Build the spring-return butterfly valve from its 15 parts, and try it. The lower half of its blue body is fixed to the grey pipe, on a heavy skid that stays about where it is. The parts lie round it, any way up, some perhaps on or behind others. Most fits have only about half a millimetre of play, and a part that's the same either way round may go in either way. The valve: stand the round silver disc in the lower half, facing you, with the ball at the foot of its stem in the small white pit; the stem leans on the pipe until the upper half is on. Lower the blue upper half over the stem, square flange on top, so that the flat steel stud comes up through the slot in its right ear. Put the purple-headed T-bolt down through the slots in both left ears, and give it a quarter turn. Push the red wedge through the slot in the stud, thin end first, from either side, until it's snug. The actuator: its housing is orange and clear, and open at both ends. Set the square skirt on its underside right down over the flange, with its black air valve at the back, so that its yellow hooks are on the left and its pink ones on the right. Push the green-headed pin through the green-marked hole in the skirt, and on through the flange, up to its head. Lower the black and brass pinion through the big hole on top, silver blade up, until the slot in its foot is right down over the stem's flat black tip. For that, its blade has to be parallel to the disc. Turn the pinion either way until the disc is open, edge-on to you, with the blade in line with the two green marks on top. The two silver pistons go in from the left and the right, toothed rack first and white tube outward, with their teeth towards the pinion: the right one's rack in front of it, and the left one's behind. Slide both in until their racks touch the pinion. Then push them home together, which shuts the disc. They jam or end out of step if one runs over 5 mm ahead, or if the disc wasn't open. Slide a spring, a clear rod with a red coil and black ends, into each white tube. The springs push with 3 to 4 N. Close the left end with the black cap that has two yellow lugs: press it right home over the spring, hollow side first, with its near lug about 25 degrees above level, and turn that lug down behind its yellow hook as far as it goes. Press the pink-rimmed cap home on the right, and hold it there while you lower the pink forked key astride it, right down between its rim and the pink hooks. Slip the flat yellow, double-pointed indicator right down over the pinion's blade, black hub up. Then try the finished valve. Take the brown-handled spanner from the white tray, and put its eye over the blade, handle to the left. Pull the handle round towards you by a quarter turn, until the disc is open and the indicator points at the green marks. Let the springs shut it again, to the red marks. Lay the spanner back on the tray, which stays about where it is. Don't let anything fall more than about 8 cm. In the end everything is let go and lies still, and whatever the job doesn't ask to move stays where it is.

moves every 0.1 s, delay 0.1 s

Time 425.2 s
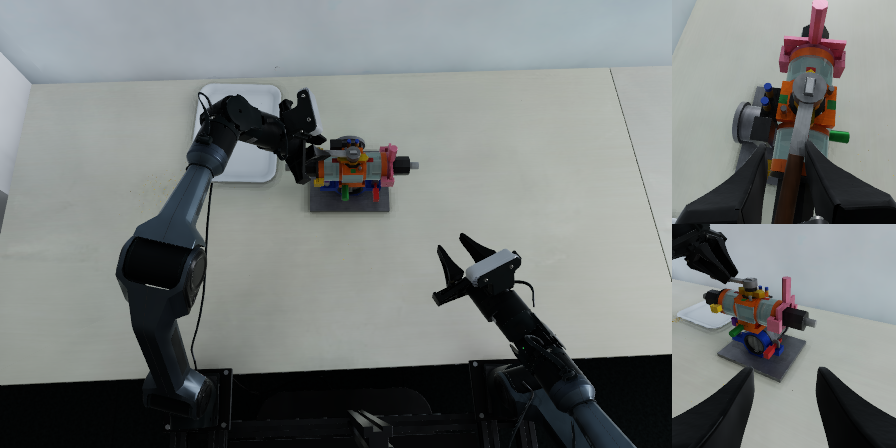C570 R553696315456525586589501546042 L499700362568571518522504402031

L494503495495501499500
L494503495496501499500
L494503495496500499500
L495503496496500499500
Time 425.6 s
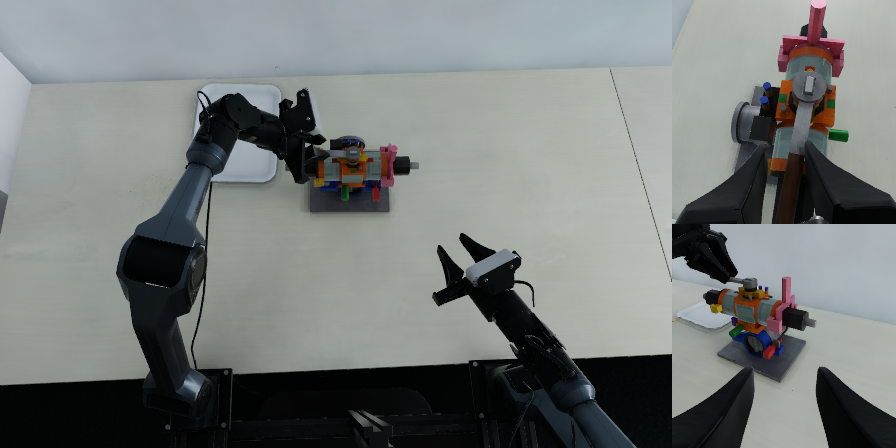C570 R553696315456525586589501546042 L498700362568571517521503402031

L497503496497500499500
L499503496
L500503497
L501501498
